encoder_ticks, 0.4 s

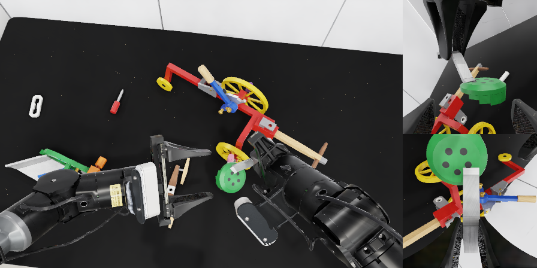R joints 41 76 -69 -12 47 -92, 292 -85 231, 55 33 -76, 46 64 61, 14. L joints -27 83 -41 70 -49 -14, 263 4 204, 28 -94 -19, -84 -14 -53, 67. Camera 103 -8 800, 36 3 -93, 9 -100 0
2520,2916,1260,1910,2588,997,14,1735,2987,1585,2840,1487,1885,67

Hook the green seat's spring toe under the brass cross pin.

2540,2913,1259,1879,2543,953,0,1741,2983,1595,2835,1471,1889,68
